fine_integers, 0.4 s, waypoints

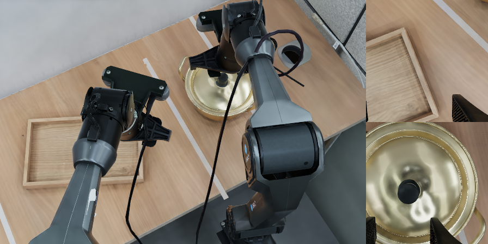R 293 -249 149, 14 -4 -99, -30 -95 0, 45. L 253 -20 162, 22 -16 -96, -67 -74 -3, 68. Camera -113 48 979, 37 -18 -91, -43 -90 0
29326,-24933,14871,30767,-4776,2322,4499,25320,-1952,16225,28369,-11057,4035,6805

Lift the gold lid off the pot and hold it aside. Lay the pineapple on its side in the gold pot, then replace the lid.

29253,-24819,15698,30750,-4944,2490,4518,25315,-1961,16224,28370,-11052,4031,6804
